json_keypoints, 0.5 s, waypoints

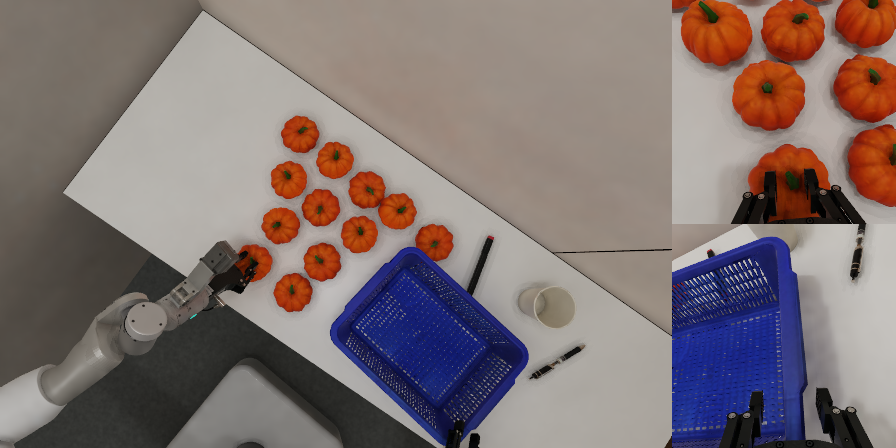R 463 -225 103, 78 19 -60, -6 -93 -37, 43. L 449 331 71, 65 -13 -74, -10 -99 8, 24. Camera 566 191 1012, 6 5 -100, 63 -78 0
{"right": {"points": [369.1, -247.8, 175.0, 464.5, -195.8, 115.0, 460.6, -254.5, 91.4]}, "left": {"points": [369.9, 346.3, 160.6, 446.2, 308.9, 73.1, 450.8, 352.7, 69.5]}}

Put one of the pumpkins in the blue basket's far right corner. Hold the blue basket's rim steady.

{"right": {"points": [369.0, -245.8, 164.1, 463.0, -213.9, 96.0, 461.8, -232.4, 88.6]}, "left": {"points": [376.1, 344.7, 152.5, 453.6, 318.4, 64.1, 455.9, 338.2, 62.5]}}
